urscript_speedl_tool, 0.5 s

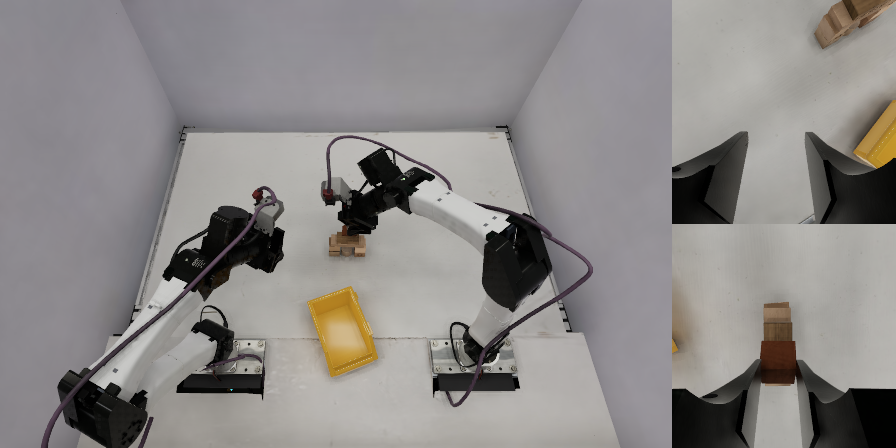R 38 820 461, -65 76 4, 4 -2 100, 29. L -156 794 384, 43 67 61, 85 -7 -52, 49. Camera 963, 0 87 50, 100 0 0

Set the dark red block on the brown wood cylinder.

speedl(in_tool([0.000, -0.002, 0.002, 0.00, 0.00, 0.00]), a=5) # right
rq_move(255) # right
speedl(in_tool([-0.004, -0.012, 0.003, 0.08, -0.05, 0.00]), a=5) # left
rq_move(117) # left
